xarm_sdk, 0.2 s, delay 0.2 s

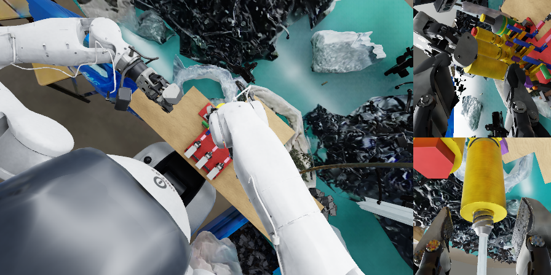R 373 22 332, 19 22 -96, -86 51 -5, 62. L 281 141 366, 1 -98 -20, -48 17 -86, 49. Camera 241 -31 985, 6 6 -100, 69 -73 0
right.set_servo_cartesian([372.6, 22.2, 332.1, -177.1, 16.6, -119.9])
right.set_gripper_position(437)
left.set_servo_cartesian([281.0, 140.6, 366.5, -103.0, -27.8, -173.5])
left.set_gripper_position(347)

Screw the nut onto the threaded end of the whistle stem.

right.set_servo_cartesian([371.7, 20.8, 369.5, -177.1, 17.0, -120.0])
right.set_gripper_position(447)
left.set_servo_cartesian([254.3, 187.9, 338.9, -116.8, -28.7, -163.8])
left.set_gripper_position(344)
